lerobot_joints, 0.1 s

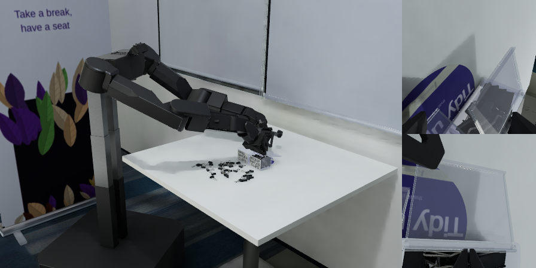R joints -65 -8 76 -29 -39 16 36, 647 102 60, 51 34 -79, 81 -49 32, 1. L joints 50 -20 -34 38 105 15 -54, 646 192 44, 45 -70 -55, 38 -41 83, 60. Camera 987 -1670 802, -32 88 -34, 94 34 0
{"right_j1.pos": -65.1, "right_j2.pos": -8.0, "right_j3.pos": 76.2, "right_j4.pos": -29.0, "right_j5.pos": -39.1, "right_j6.pos": 15.7, "right_j7.pos": 36.1, "right_grip.pos": 1, "left_j1.pos": 49.8, "left_j2.pos": -19.9, "left_j3.pos": -34.0, "left_j4.pos": 37.7, "left_j5.pos": 104.8, "left_j6.pos": 15.1, "left_j7.pos": -53.6, "left_grip.pos": 60}

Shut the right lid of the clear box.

{"right_j1.pos": -65.4, "right_j2.pos": -8.4, "right_j3.pos": 76.1, "right_j4.pos": -27.7, "right_j5.pos": -39.3, "right_j6.pos": 16.3, "right_j7.pos": 36.4, "right_grip.pos": 1, "left_j1.pos": 50.7, "left_j2.pos": -18.7, "left_j3.pos": -34.3, "left_j4.pos": 35.7, "left_j5.pos": 104.5, "left_j6.pos": 14.6, "left_j7.pos": -53.4, "left_grip.pos": 61}
